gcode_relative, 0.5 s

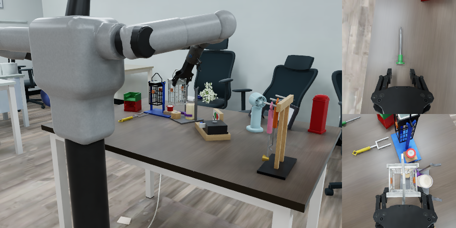R 557 -10 200, 19 53 -83, 94 -35 -1, 67. L 350 422 60, 50 5 -86, 11 -99 1, 44. Camera -606 -781 417, 79 56 -26, 58 -81 0

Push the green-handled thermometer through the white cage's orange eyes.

T1 G91 G1 X6.1 Y-3.0 Z6.4 A0.2 B-0.3 C-3.7 S25.6
T2 G91 G1 X0.0 Y0.0 Z0.0 A0.0 B0.0 C0.0 S42.3
